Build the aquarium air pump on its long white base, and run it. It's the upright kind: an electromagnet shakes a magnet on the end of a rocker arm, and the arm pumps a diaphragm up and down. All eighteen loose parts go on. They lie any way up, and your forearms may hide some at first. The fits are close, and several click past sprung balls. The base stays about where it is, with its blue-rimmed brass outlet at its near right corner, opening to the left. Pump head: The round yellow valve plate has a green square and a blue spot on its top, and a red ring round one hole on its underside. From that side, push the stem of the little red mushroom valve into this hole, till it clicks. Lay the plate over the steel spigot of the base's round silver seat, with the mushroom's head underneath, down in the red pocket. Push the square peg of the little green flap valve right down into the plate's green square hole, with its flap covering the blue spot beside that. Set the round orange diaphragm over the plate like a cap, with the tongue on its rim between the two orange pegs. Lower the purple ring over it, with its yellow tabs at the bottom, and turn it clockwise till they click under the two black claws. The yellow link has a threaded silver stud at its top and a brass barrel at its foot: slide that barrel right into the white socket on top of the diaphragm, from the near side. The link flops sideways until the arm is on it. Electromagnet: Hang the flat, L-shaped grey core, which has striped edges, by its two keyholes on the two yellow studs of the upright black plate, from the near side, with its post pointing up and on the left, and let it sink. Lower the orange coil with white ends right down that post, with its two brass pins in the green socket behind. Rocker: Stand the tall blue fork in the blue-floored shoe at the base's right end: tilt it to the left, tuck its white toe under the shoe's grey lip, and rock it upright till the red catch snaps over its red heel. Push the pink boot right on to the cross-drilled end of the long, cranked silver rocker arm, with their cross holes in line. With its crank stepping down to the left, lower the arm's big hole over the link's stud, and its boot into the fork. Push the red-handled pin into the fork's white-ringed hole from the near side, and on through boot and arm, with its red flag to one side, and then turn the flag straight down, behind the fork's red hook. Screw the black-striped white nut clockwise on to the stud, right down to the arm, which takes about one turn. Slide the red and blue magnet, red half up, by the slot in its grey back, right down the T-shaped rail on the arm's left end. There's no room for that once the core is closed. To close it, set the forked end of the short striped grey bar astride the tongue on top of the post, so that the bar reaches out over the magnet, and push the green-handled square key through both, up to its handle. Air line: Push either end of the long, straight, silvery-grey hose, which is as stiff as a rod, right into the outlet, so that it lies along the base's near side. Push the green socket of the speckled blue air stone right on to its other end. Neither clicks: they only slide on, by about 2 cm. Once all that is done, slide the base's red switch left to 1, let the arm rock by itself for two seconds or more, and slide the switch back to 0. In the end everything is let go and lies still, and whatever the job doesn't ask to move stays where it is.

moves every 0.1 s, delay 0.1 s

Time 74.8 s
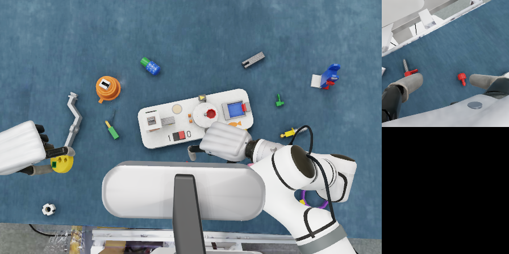C581 R508744262462576448417497556059e534659254 L430708263557578475578458546052e393649223

R487519501514490493500e485499490
R486518504515490493500e487497491
R485517505514491493500
R486516507513491493500
